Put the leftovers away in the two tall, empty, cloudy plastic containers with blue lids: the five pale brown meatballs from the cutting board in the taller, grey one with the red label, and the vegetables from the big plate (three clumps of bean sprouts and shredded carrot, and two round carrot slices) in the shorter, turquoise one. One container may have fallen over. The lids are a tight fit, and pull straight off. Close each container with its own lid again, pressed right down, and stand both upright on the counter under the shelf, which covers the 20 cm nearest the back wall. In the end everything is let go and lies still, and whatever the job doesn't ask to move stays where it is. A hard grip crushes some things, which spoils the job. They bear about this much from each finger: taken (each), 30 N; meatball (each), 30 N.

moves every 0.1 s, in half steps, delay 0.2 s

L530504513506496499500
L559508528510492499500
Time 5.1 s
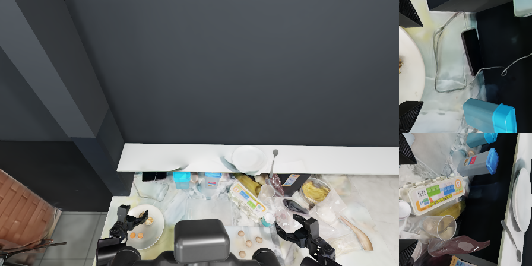C550 R613766336468557575592499540103e580746224 L422802361521559578597498475104e435753231

L597516540514488497500e538506500
L612514551520486496500e537506504
L628522547518488496500
L626522549518486496500
L628516553519486494500e518516538
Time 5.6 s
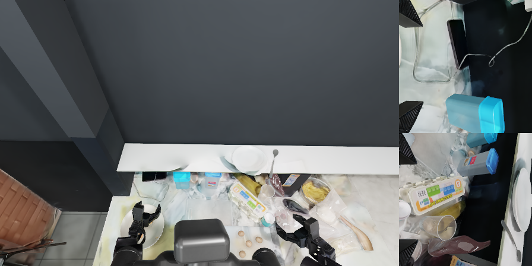C550 R613766336468557575592499540103e580746224 L440804371511548587599502486104e443755233

L624518551520488496500e505520552
L624518553520490498500
L624518555518488498500
L603512548516490498500e509522588
L585506539514496499500e503516582
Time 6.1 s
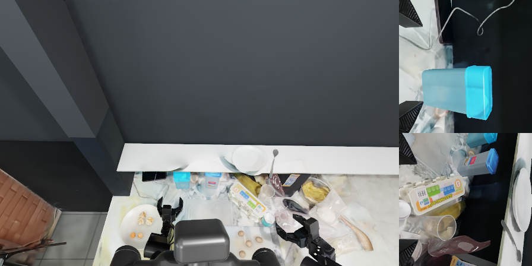C550 R613766336468557575592499540103e580746224 L469809384498531595600501502104e450759243

L541502524506498501500
L517498512
L502498504
hold
hold
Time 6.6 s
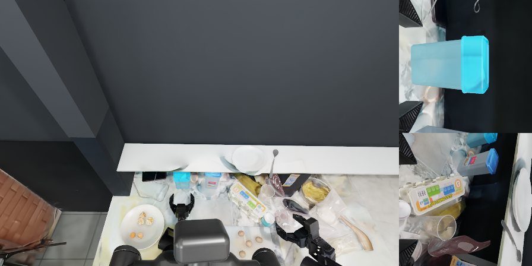C550 R613766336468557575592499540103e580746224 L482810390494524597600501506104e452762257

hold
L500518520
L500536540
L498536557
L498530562e497498591
L498518561e497494585
L496510559
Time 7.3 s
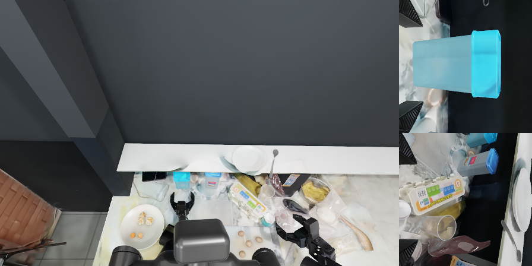C550 R613766336468557575592499540103e580746224 L482818397494525597600500506104e453762267

L497506553
L499504550
L499502548
L499500548
L501498530502500500460
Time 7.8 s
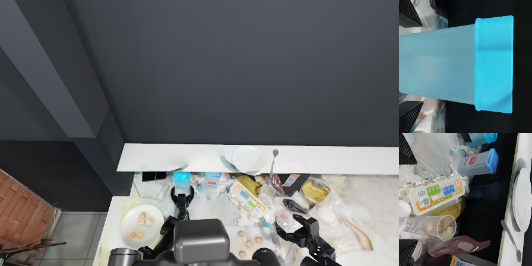C550 R613766336468557575592499540103e580746224 L481822409494525597600500506104e454760284

L504490516502502502460
L502496504500500500460
L498498500502500500460
L500498500502500500460
L500500502500500500460
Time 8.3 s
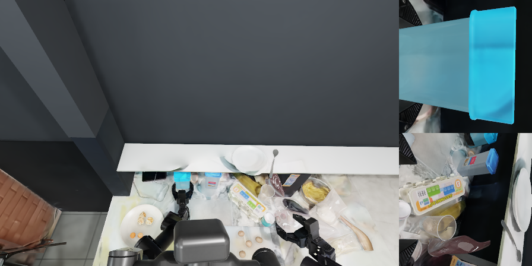C550 R613766336468557575592499540103e580746224 L481822414494524597600500507094e455757293

hold
hold
hold
hold
R469510507502496502500 L502476496500502500490
R435518515504490504500 L503452490500504500490
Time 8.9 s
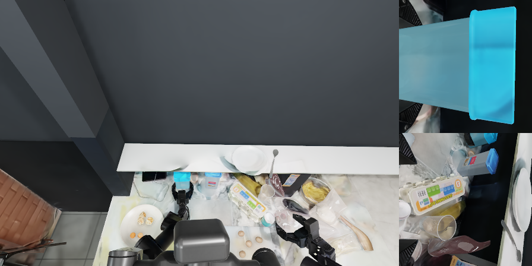C550 R613766336468557575592499540103e580746224 L481822414494524597600500507094e454757292

R399530519507486507500e477486472 L515456448502524500490
R384536522509484509500e482480466 L529480411502542500490
R373544517507480509500 L528500384498548502490e378496428
R371542519507480511500 L530500382498550502490e385484442
R372540521507482511500e501490488 L533494388500552502490
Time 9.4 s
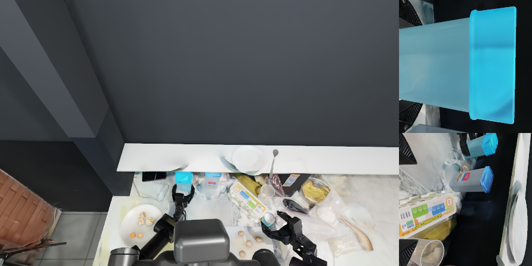C550 R592771341458551575587499549103e576745220 L486814403514523596599499486094e436760280

R372538523509482509500e517488490 L529494390500550502490
R369542518507478509500 L523494409500540502490
R371540519507480509500 L517496430500530500490
R374536525509482509500e523514526 L510496463500516500490
R372534527509480511500e536516532 L499498490
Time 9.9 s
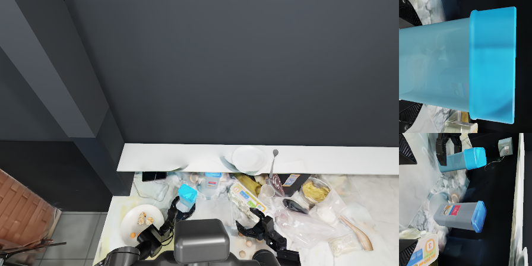C550 R561781347442541570578501563103e574745220 L495812378552524582584500446094e415755270

R370540522507478509500
R372536523509480509500
R374532525509482509500e512530561
R374532529509482509500e517530571
R395528519509482507500
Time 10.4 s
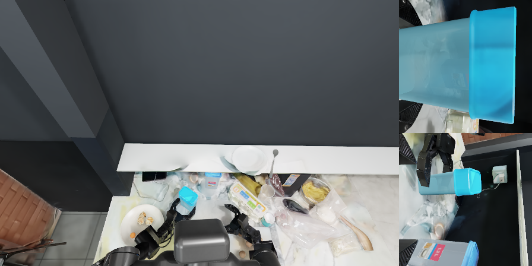C550 R529791354429530563566501575103e576750229 L496812375556524580582500443094e412753269

R417522517507486505500
R457512511502494502500e509510533
R486500505e518502514
hold
hold
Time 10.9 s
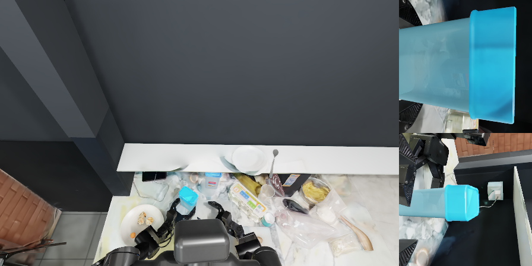C550 R509796358421524557559500581103e577756241 L496812375556524580582500443094e412753269

hold
R478498518500500502500
R458498537
R444498546502498502500e498516559
R442502546e505514564
R444512540
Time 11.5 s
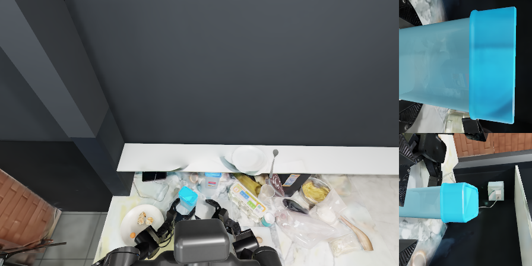C550 R504796362421523557558501581103e576757246 L496812375555524580582500443094e412753269

R442512538
R446510538e492508557
R451508535e500504558
R474508519502498500460
R491500507502500502460
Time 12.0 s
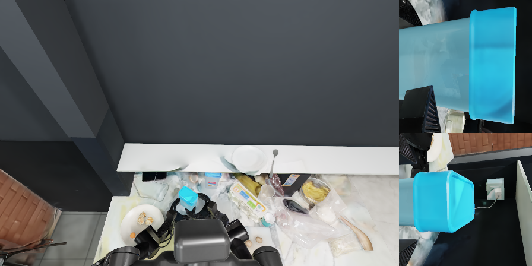C550 R490799372421523557558500581103e574760259 L496812375555524580582500443094e412753269

R498500500500500500460
R496498500500500500460
R498498500500500500460
R498500500500500500460
R498500500500500500460
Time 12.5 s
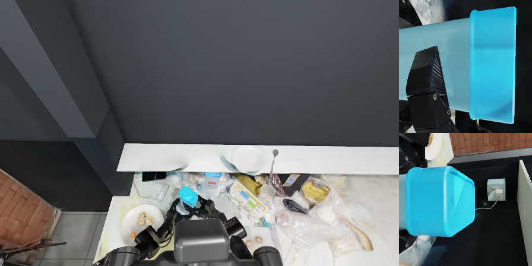C550 R488800374421523556558500582059e574760263 L496812375555524580582500443094e412753269

R498500500500500500460
hold
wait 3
L502500498500500500514
L500500498500500500510
L500500498500500500509
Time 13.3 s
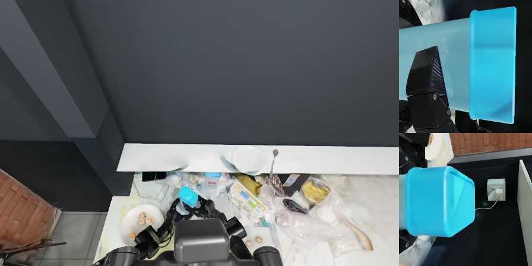C550 R488800374421523556558500582059e575760263 L495812375555524580582500443094e412753269

Re530494515 L500504498498500500505
Re534494519 L483498474
L465488451
R495502472500486500490 L451498435498514504500
R492506443500472500490 L448506427497528508500
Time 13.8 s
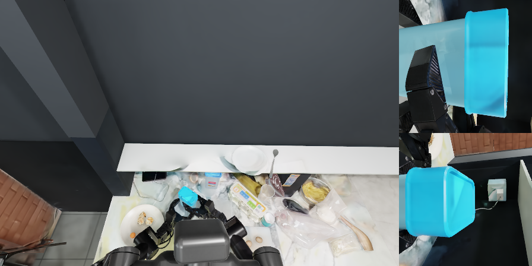C550 R488800374420523556558500582059e578760265 L494810372556523580582500443103e409752268

R491516416498458498490 L452526447494548517500
R488518403498450498490 L466540463492564521500
R494516418500458498490 L463536488494568523500
R496512438500468498490 L465528492496568521500
R499506470500484498490 L467486495496566521500e494482563
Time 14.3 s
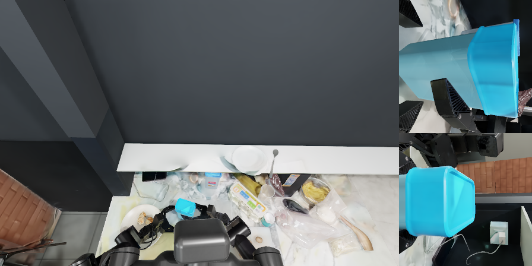C550 R484802355406523526527500596059e583758267 L486815356580534549551503414103e396742270

R504502496 L472452497496564521500e488472562
R506502503 L477398506499548514500
R506502503 L483372510501532510500
R506502501 L488362503503524506500
R506502501 L488364503503520506500
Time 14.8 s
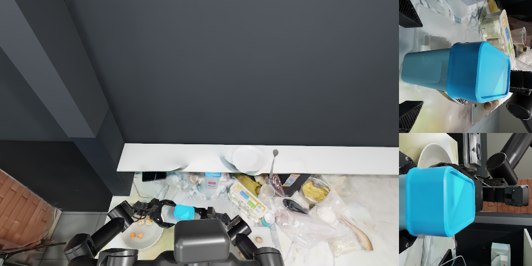C550 R483803349404524516516499599059e585757270 L479805350587549498498500400103e392734284

L490388501503516506500
L492410505502512504500
L496454502e494490499
L499482506e500502496
hold
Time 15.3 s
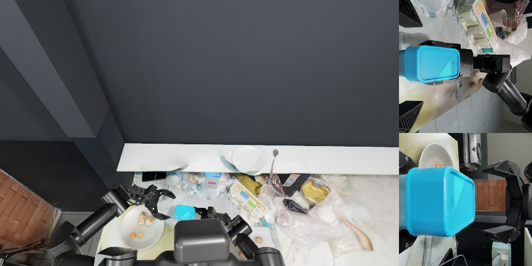C550 R484803349404524516517500599059e586757270 L477778350584553485483500401103e384721287

hold
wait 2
L523514494
L549526489500498498500
L566534481
L568536481
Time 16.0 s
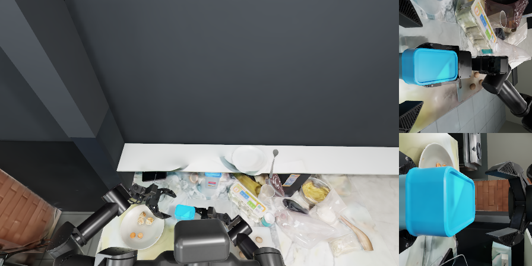C550 R484803349404524516517500599059e586757270 L480779350584553486483501401103e385723287

L559530484
L547522489
L524512496500498498460
L508504497500498498460
L500500498500500500460
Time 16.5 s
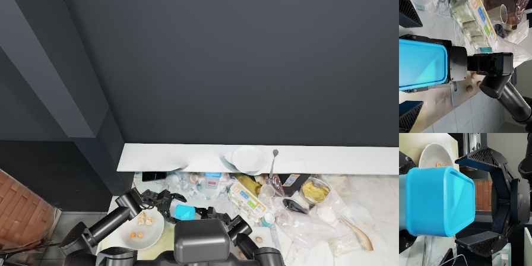C550 R484803349404524516517500599059e586757270 L494786347584552486484501401101e390730289

L498500500500500500460
L500500500500500500460
L500500500500500500460
L500500500500500500460
hold
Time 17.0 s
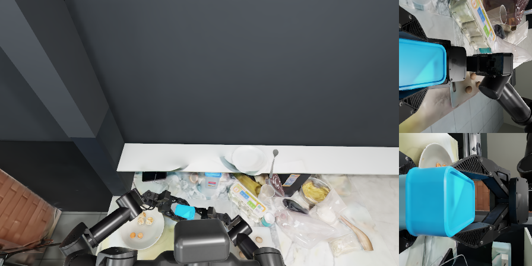C550 R484803349404524516517500599059e586757270 L494786347585552487484501401069e390730289

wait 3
L500490500
L500480500
L500460500
R500504500 L500446502
L496446504
L496450504
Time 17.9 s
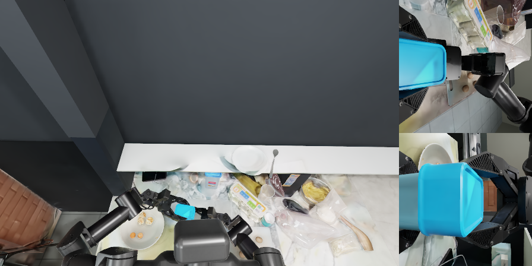C550 R484803349404524516517500599059e586757270 L494781346585551486484500401069e389728289

L498470504
L498488504
hold
hold
hold
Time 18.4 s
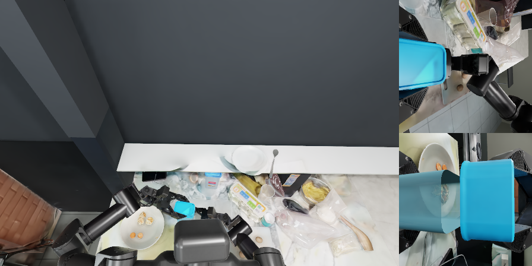C550 R484803349404524516517500599059e586757270 L494773347585552487484500401069e387726289

hold
Le511524487
Le523548473
L506502495e533560468
L504502496e539562466
L500504498e547566465
L496504500e552568462
L494504501e558568460
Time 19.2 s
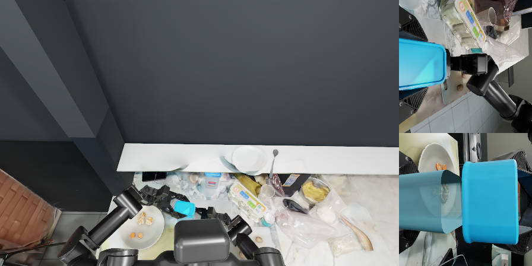C550 R484803349404524516517500599059e586757270 L495773347584552486483502401069e392735284

L492504501e564568459
L492504501e567562463
L492504503
L492502503
L488504501
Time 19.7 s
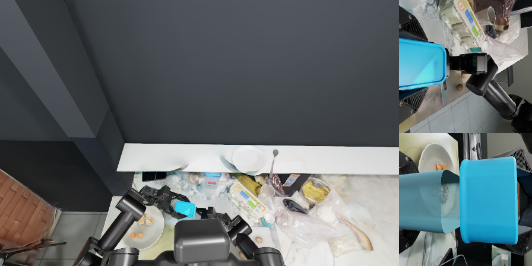C550 R484803349404524516517500599059e586757270 L495773346585551486483502401069e402746279

L492504499
L496502500
hold
hold
hold
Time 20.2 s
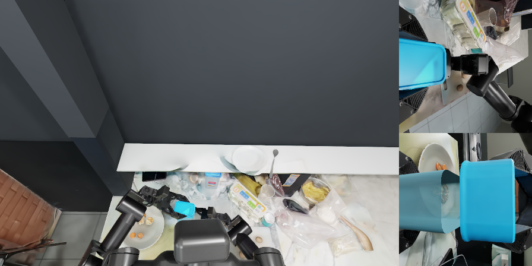C550 R484803349404524516517500599059e586757270 L494773347585551487484501401069e405748277

hold
hold
L485498473500496500490
L471494449500494502490
L453498418498490502490
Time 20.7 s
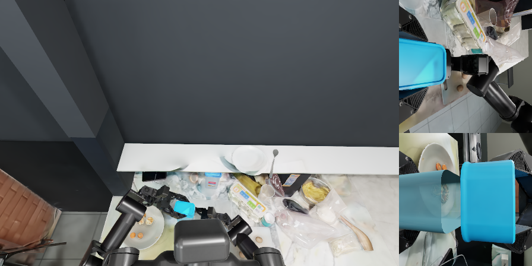C550 R484803349404524516517500599059e586757270 L494773346585551487485501401069e405748274

L443496401498486502490
L440526392496486502490
L445550395496488502490
L459588420494490503490
L474612444494494501490
